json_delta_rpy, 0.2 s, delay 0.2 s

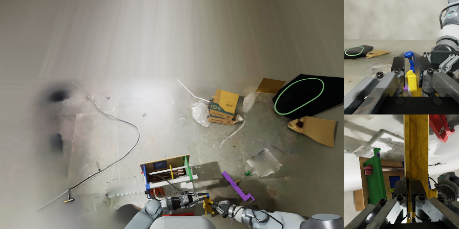R 275 -170 155, 36 79 -49, -86 49 14, 5. L 301 -149 241, 22 -97 12, -97 -22 0, 13. Camera 41 14 1564, 50 2 -87, 1 -100 -2

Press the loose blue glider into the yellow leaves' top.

{"right": {"position": {"x": 0.8, "y": 0.8, "z": 1.3}, "grip": 0.00}, "left": {"position": {"x": 1.0, "y": 1.2, "z": 2.9}, "grip": 0.00}}
